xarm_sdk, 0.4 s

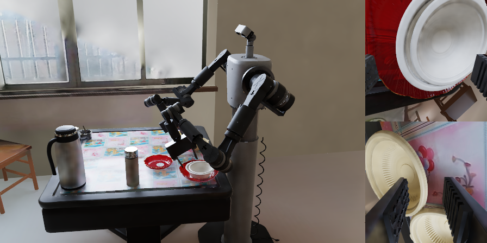R 380 -107 89, -51 13 -85, 83 -20 -53, 29. L 376 277 109, -42 -5 -91, -89 -17 42, 80. Camera 567 1775 878, -10 -93 -34, -99 11 0
right.set_servo_cartesian([379.7, -106.8, 89.0, -148.2, -0.5, 76.1])
right.set_gripper_position(313)
left.set_servo_cartesian([376.0, 276.7, 108.6, 155.2, 1.2, -79.8])
left.set_gripper_position(850)

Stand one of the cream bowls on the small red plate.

right.set_servo_cartesian([366.8, -116.8, 82.2, -147.4, 0.1, 79.4])
right.set_gripper_position(307)
left.set_servo_cartesian([376.0, 276.8, 108.4, 155.2, 1.2, -79.8])
